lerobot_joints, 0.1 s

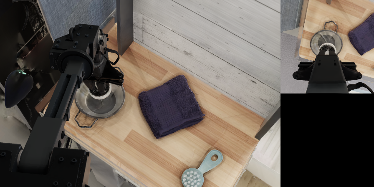R joints 29 12 16 2 63 7, 280 156 94, 0 0 -100, 33 -94 0, 12. Camera 61 -91 764, 34 23 -91, 57 -82 0
{"j1.pos": 29.3, "j2.pos": 11.7, "j3.pos": 15.7, "j4.pos": 1.6, "j5.pos": 62.7, "j6.pos": 7.3, "grip.pos": 22}

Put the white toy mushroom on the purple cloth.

{"j1.pos": 29.2, "j2.pos": 11.6, "j3.pos": 15.2, "j4.pos": 0.8, "j5.pos": 63.2, "j6.pos": 7.9, "grip.pos": 0}
